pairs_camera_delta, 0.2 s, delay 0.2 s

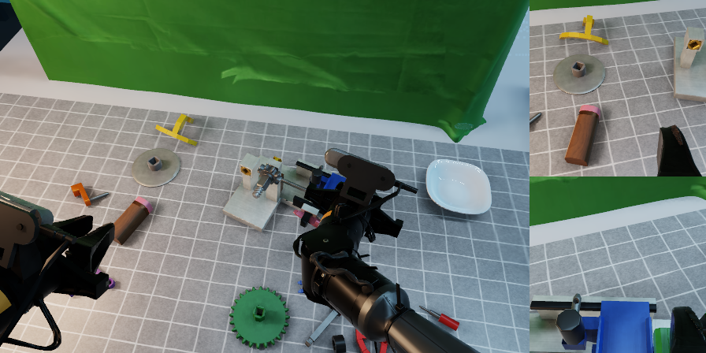R 159 22 616, 42 -36 83, 88 38 -28, 11. L -211 67 466, 31 -35 88, 93 29 -21, 27. Camera 661, 0 -58 -82

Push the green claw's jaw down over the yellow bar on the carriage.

R: position x=-4 y=+11 z=+1 rotation rx=-1.2 ry=-0.1 rz=+0.0 grip=-11 | L: position x=-5 y=+6 z=+4 rotation rx=-1.2 ry=-1.5 rz=+1.1 grip=-1
